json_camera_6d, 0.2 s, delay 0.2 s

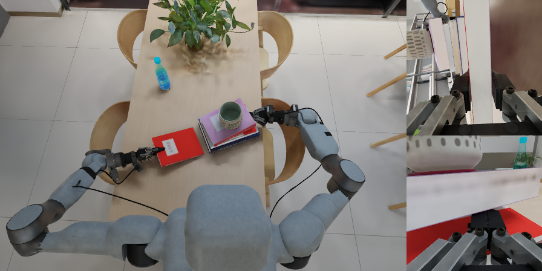R 178 -97 1162, -100 -8 6, 9 -92 39, 0. L -188 66 1153, 91 -22 35, -22 46 86, 20. Camera 1141, -1 -39 -92
{"right": {"position": [0.178, -0.097, 1.162], "rotation": [-0.030, -0.396, -0.918, 0.095, -0.915, 0.391], "gripper": 0.000}, "left": {"position": [-0.188, 0.066, 1.153], "rotation": [0.351, 0.862, -0.366, -0.223, 0.456, 0.861], "gripper": 0.020}}

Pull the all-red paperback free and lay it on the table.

{"right": {"position": [0.190, -0.099, 1.169], "rotation": [-0.182, -0.402, -0.897, 0.098, -0.915, 0.390], "gripper": 0.000}, "left": {"position": [-0.199, 0.081, 1.177], "rotation": [0.352, 0.863, -0.362, -0.386, 0.486, 0.784], "gripper": 0.037}}
